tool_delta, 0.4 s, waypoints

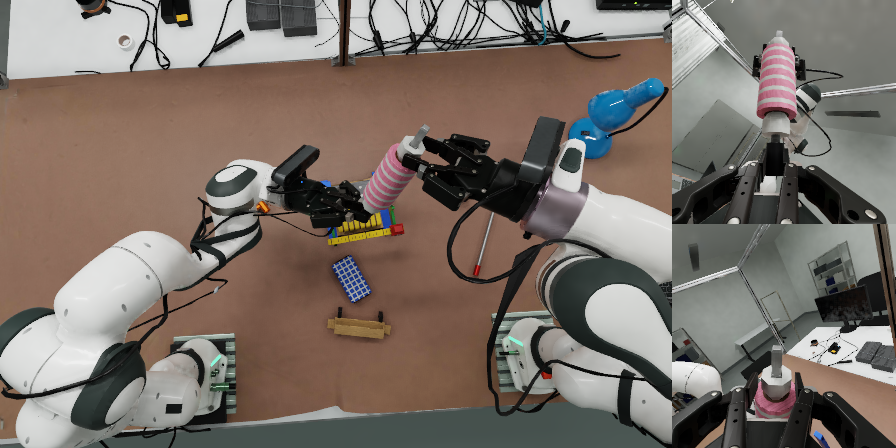R 120 528 185, -86 21 46, 51 44 74, 49. L 55 694 120, 83 -44 -33, -53 -47 -70, 23. Camera 1203, 0 99 14, 100 0 0

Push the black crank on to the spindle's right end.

R484512450501495500499 L477506425504483470477
